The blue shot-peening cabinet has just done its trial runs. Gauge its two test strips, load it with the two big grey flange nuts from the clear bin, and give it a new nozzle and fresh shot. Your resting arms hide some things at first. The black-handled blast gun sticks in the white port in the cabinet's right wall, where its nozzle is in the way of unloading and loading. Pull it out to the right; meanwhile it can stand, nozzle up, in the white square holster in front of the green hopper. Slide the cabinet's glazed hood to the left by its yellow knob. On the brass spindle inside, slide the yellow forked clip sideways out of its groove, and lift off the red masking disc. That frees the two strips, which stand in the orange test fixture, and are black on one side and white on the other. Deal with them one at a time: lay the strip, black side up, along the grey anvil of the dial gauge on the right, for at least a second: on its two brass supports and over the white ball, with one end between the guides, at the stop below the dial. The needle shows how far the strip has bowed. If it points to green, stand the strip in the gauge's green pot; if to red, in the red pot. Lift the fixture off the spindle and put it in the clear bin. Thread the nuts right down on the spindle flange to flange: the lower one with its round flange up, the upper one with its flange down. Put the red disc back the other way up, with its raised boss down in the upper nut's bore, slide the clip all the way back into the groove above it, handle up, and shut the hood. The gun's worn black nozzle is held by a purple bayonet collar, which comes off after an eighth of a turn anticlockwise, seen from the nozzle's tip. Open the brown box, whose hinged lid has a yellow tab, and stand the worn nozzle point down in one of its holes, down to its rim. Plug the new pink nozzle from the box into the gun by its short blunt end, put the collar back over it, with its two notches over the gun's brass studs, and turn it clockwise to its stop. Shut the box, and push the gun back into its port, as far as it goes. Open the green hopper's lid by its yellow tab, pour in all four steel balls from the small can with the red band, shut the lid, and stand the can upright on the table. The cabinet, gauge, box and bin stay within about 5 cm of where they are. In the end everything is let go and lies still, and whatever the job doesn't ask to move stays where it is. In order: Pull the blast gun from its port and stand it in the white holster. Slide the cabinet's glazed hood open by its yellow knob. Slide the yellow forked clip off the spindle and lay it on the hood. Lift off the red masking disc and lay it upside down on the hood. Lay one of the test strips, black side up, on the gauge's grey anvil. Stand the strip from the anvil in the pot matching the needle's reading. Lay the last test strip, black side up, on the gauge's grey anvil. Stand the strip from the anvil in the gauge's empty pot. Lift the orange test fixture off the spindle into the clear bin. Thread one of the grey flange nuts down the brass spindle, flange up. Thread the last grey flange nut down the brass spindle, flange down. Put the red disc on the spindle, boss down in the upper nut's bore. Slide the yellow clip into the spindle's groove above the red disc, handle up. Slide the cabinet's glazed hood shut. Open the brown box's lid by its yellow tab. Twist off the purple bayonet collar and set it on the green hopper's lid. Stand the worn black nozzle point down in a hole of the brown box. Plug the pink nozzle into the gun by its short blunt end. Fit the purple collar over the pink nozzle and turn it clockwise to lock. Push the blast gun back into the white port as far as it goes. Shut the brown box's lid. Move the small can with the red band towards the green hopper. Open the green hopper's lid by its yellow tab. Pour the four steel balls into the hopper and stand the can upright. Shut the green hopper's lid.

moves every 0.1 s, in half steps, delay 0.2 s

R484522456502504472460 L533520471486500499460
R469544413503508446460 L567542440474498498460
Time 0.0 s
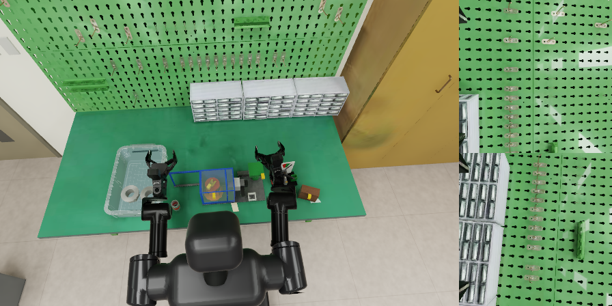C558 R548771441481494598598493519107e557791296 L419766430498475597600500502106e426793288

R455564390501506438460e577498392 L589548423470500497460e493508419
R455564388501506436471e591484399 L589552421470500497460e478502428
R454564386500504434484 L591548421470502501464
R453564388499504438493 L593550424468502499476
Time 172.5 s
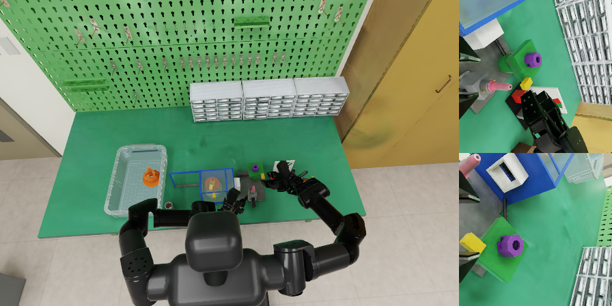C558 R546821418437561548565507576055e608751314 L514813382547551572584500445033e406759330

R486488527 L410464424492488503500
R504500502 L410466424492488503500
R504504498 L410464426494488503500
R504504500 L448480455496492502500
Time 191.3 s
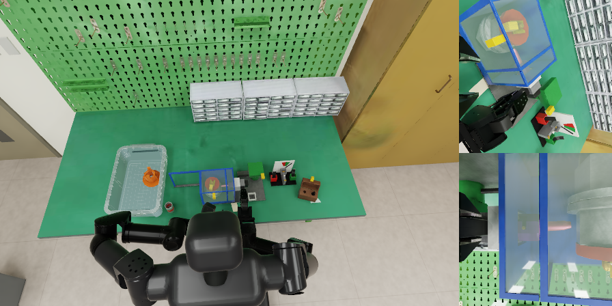C558 R519830398499499600500400499020e574786302 L488803361535558574590500457033e384753317

R496502500
R496500500
R496500500
R496500500
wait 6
R498500500500498500527 L453522506502488500524
R498500500500498500527 L404542514506476499524
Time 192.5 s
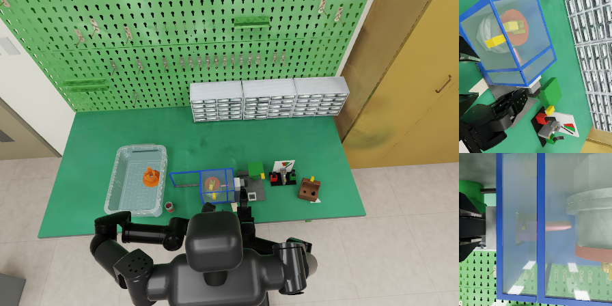C558 R519830399499499600500400499020e573786302 L488803361535558574590500457033e382753315

R503504462500500500521 L379562510504468500517
R510508425500502498506 L379562508502468500505
R533498421484498521500 L379562508502470500500
R557480439470496544500 L379560510502470502500
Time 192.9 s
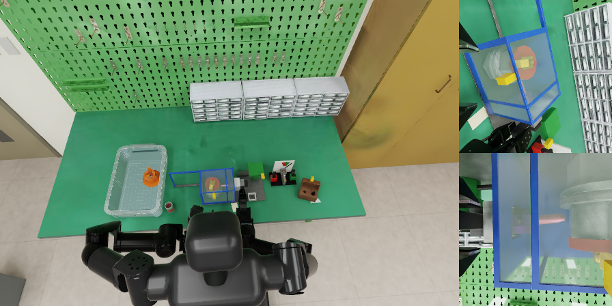C558 R518829392498497600501400497046e578785298 L467811365521553582597500475057e376753305

R593448472462496563500 L379560508502468502500
R607438487455494574500 L381558510504468500500
R624436503460500573500 L381560512506468501500
R626446507462506567500 L381560512506468501500
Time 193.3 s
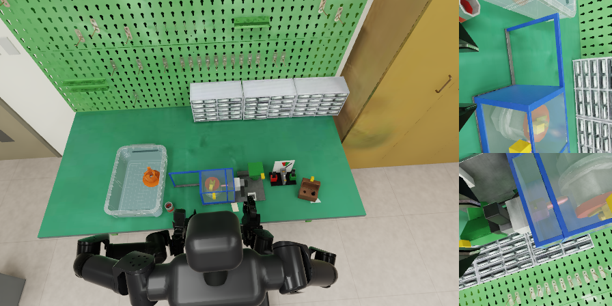C558 R530821385488522597545414525046e598772289 L443822368502550587600500498057e373754296

R629470519467520551460e570392480 L406578522502448502500
R630486531473530538460e541422487 L429598532500428502500
R625504535475536530466 L482560525502458498500
R627508541478538522486 L497520506500490500500
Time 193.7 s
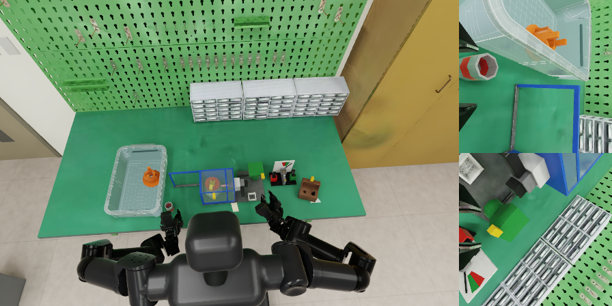C558 R554813389486539591580451533014e615751285 L423837373469547582593500536057e376760295

R623508543480540524500 L494502499
R623506545480540524500 L496500500
R622508547480540524500
R622504547480540522500e495512508
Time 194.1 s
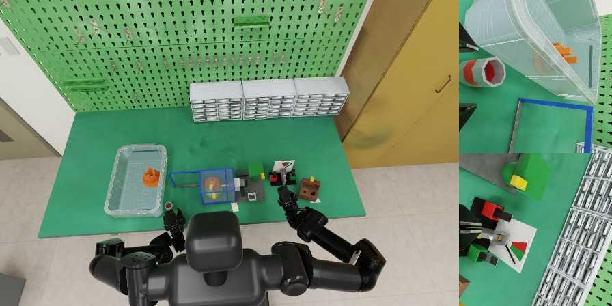C558 R578815397502552585595472514000e618746285 L423840373465547581592500539057e382767297

R620500550480542524500e491522515 Le499506486
R620496552482544527500 Le499506484
R615498560480540524500
R611502566474536524500
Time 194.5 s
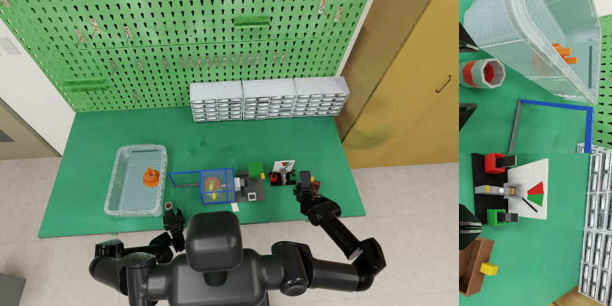C558 R602818405515568572599491488000e616749291 L422840373465548581592500540057e382767296

R578516577468524519500
R534506569475510514500
R518512576475504514500
R519508560475504510500
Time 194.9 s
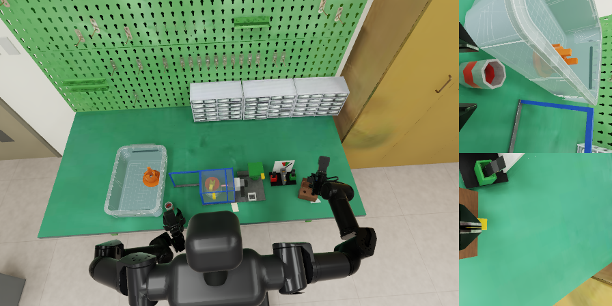C558 R617824415516584552596499473000e610752308 L422840374465547581592500540057e382767295

R505490537490504505500
R498484518
R506498499
R506502497
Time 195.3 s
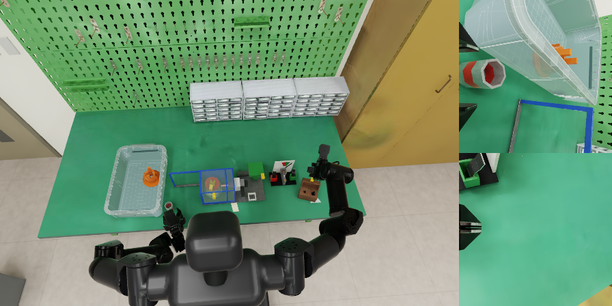C558 R619825423512589543596500473000e602750324 L422840373465547581592500540057e382767295

R506500497
R506500497
R506500497
R504500498
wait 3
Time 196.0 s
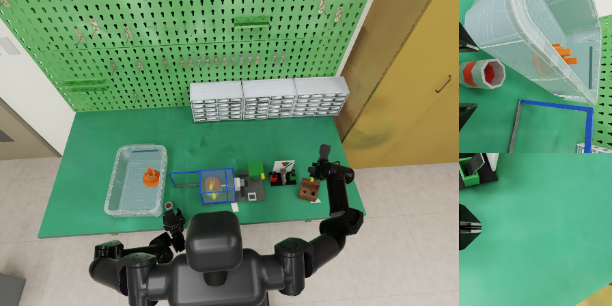C558 R619825423512590543596500472000e601750325 L422840373465547581592500540057e382767295

R500516500492500503500
R500530502482498504500
R495534508479498506500
R493528513481498506500
R495518512488500503500
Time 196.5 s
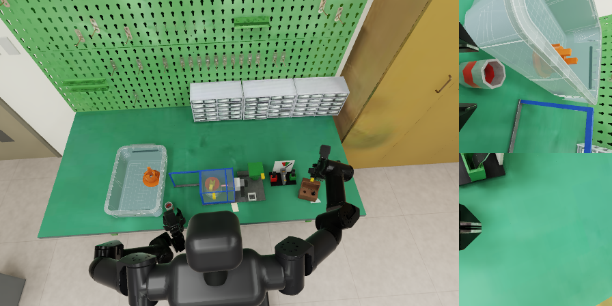C558 R620831422509594533596501473000e595747333 L422840373465547581592500540057e382767295

R495508516
R496498504
R493490489e552524456
R500488482e559528447
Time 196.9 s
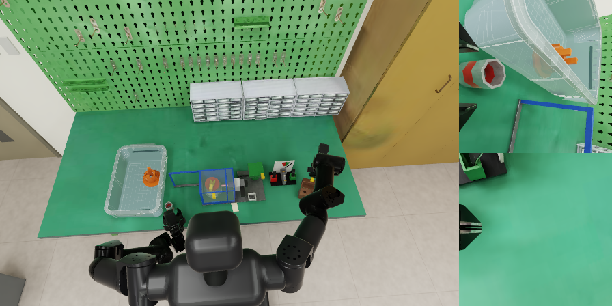C558 R619834424508596528596500473000e586742343 L422840373465547581592500540057e382767295

R500492478
R493482467510500497500
R490476453519500494500
R493482435523498492500
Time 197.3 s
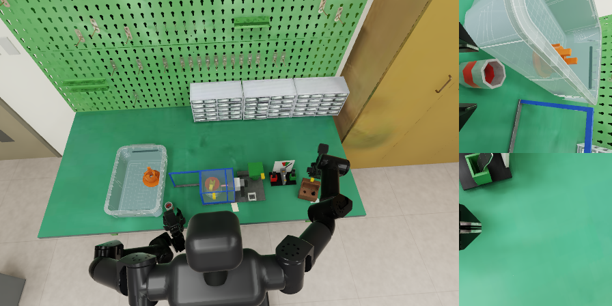C558 R617829421508595531596501472000e596747331 L422840373465547581592500540057e382767295

R494490429525498490500
R490500427527498490500
R488506425529498488500
R487520421527498488500
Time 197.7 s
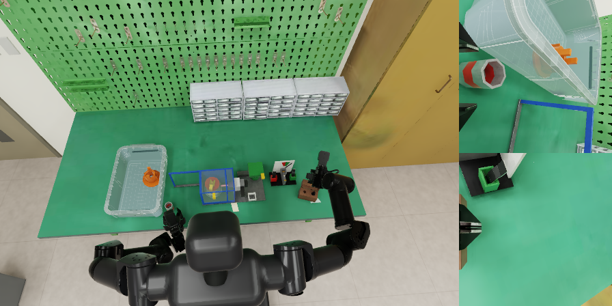C558 R615823412513585552596502472000e609754305 L422840373465547581592500540057e382767295

R485530420525498488500
R484542428521498492500
R482550434518500496500
R490534457508500497500
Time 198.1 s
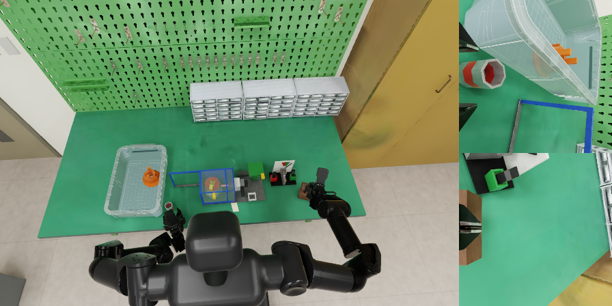C558 R613825400519570569596500473000e614754285 L422840373465547581592500540057e382767295

R494518479e501496488
hold
hold
hold
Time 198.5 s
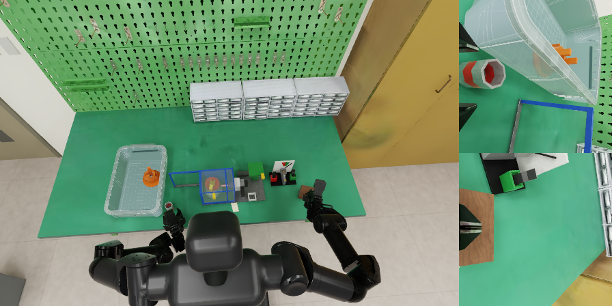C558 R611829395520567572596499473000e613756278 L422840373465547581592500540057e382768295

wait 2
L493508513500490500500
L484516525500480500500
L485516531500482500500
L486514525500488500500
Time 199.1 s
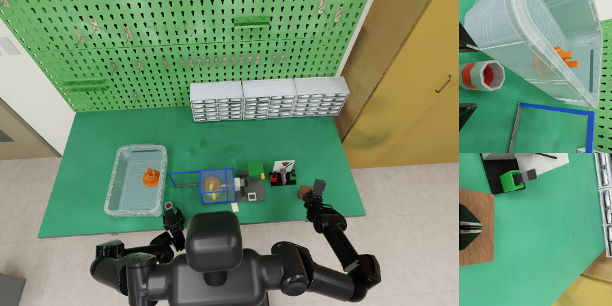C558 R611829395520567572596499473000e613756278 L421841376460548578589500546058e384769296

L486510521500490500500
L493506515500494500500
L495504514e507510493
L493504513e505510490
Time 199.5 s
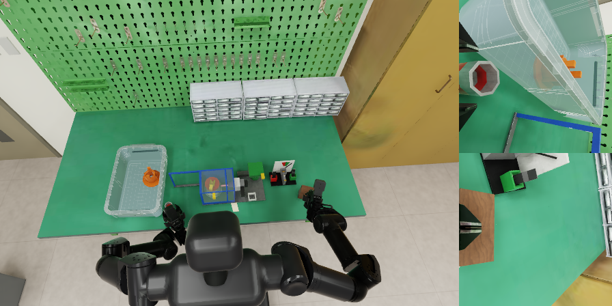C558 R611829395520567572596499473000e613756278 L418844379454548575586501552058e387772298

L491508509
L493508511
L493508511
L495506510
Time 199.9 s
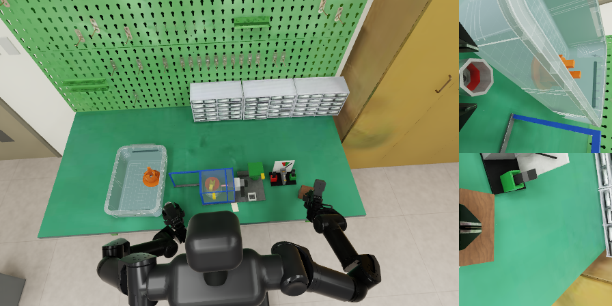C558 R611829395520567572596499473000e613756278 L417845382454548575586501552058e388773297

L497502506502498500467
L500500504502500500467
L500500502500500500477
L500500500500500500485
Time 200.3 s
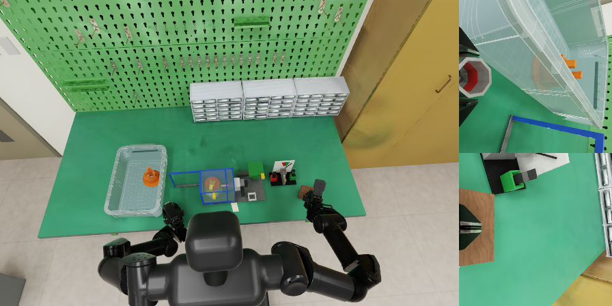C558 R611829395520567572596499473000e613756278 L417845383454547575586500552040e389773298

L498500500500500500485
L500500500500500500485
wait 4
R481464490503502506534 L511484493
R462428479507504513534 L521466486
R426450500518508526526 L566464478500518498490
